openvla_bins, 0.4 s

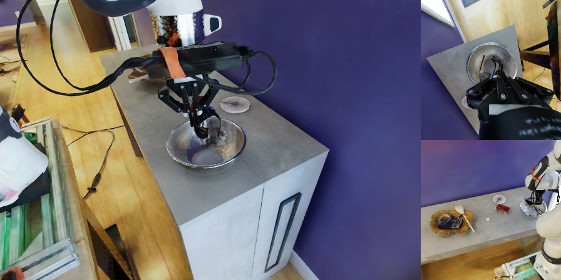R -37 -46 514, 8 77 63, -98 17 -8, 5. Camera 439, -6 -76 -64

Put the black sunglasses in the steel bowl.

130 156 151 128 128 127 1
